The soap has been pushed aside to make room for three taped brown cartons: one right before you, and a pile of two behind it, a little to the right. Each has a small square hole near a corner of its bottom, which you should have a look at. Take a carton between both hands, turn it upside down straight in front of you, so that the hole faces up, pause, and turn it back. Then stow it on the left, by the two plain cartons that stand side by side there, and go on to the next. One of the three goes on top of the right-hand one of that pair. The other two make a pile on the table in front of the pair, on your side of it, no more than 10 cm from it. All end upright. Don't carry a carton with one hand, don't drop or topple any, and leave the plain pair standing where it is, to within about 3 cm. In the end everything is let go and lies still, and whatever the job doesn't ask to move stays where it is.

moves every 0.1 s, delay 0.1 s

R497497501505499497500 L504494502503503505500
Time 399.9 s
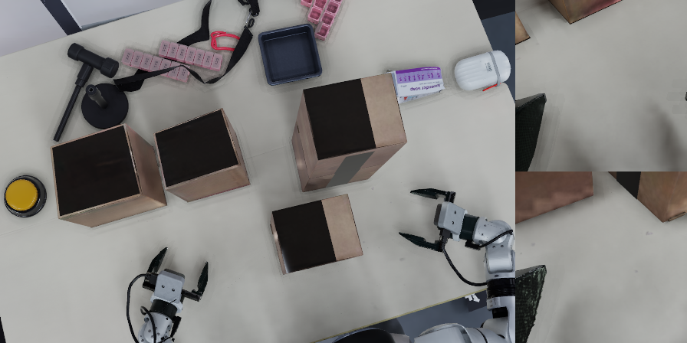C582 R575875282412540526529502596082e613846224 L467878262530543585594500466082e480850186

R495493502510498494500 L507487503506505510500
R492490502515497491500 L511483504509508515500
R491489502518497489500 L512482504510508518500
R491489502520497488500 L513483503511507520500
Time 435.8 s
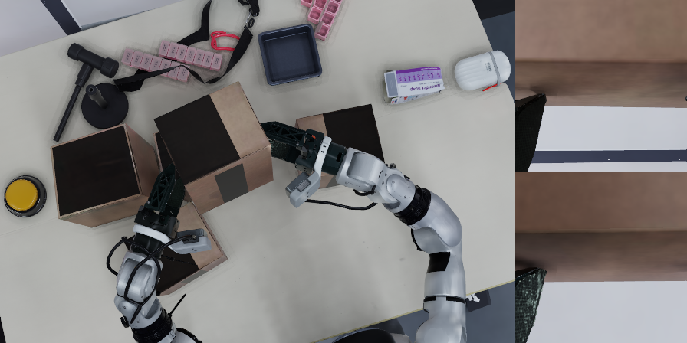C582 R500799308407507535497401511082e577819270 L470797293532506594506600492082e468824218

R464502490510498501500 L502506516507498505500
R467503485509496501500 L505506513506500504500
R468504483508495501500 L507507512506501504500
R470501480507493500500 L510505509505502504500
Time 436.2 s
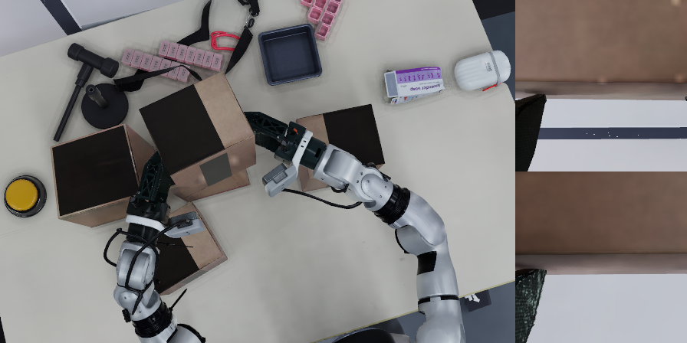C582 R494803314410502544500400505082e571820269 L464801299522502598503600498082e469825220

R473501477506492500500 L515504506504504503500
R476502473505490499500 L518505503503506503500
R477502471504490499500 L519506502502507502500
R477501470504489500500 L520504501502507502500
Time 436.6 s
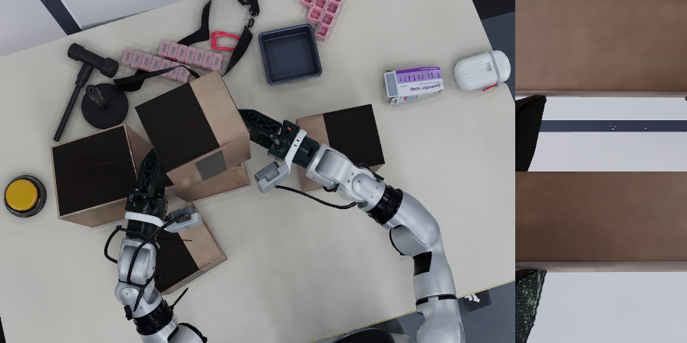C582 R493805316412501547500400502082e569821269 L462803300519500598502600499082e469826220

R477501470504489500500 L520504501503507502500
R477501470504489500500 L520504501503507502500
R477498469504488500500 L520501501503507502500
R477497469504488500500 L520500500502507502500
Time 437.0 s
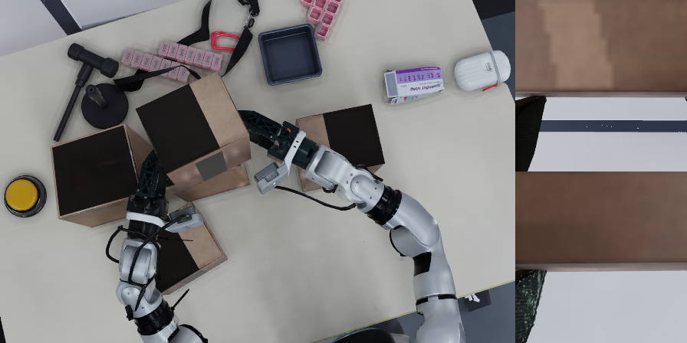C582 R493807316412501547500400502082e569822269 L462806300519500598502600500082e469828219

R477497469503488499500 L520499500502507502500
R477496469503488499500 L520498500502507502500
R477496469503488499500 L520498501502507502500
R477496470503488499500 L520498501502507502500
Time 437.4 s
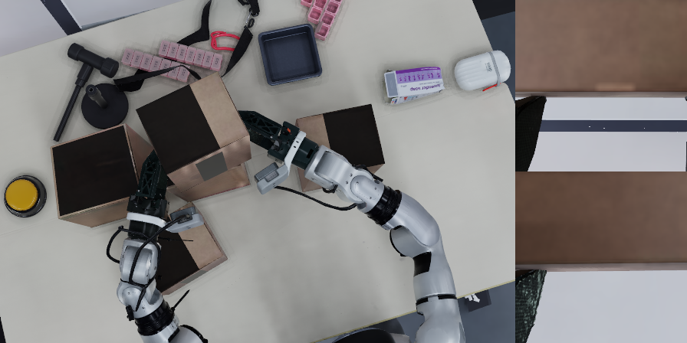C582 R493808316412501547500400502082e569822269 L462806300519500598502600500082e469828219

R477496469503488499500 L520498501502507502500
R477496469503488499500 L520498501502507502500
R477496469503488499500 L520498501502507502500
R486497481503488499500 L508500500502507502500
R495499493503488499500 L496501500502507502500
R502500503503489500500 L487502500501506502500
R510500499502493500500 L485503491500503501500
R517498494501497500500 L485508482
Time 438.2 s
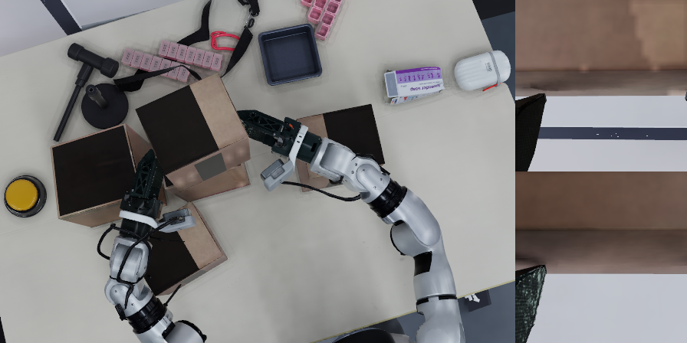C582 R494809317408501540499400500082e570821269 L460805300524497597500600503082e469824220

R522493480501494501500 L498503471500504503500
R523491472500490502500 L510494464503508506500
R514490475500490503500 L514490473504508505500
R513491471500489504500 L520490477503508506500
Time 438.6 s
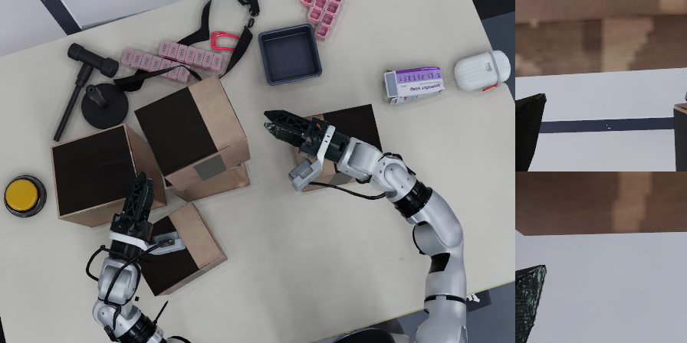C582 R505810315407502538499400502082e581824269 L458808291528500596496600501082e466825214

R518493469499489503500 L524493477501508507500
R519494472500490503500 L522496478500507507500
R517492469500489504500 L528496487499507506500
R521496468500490504500 L533500493497507506500
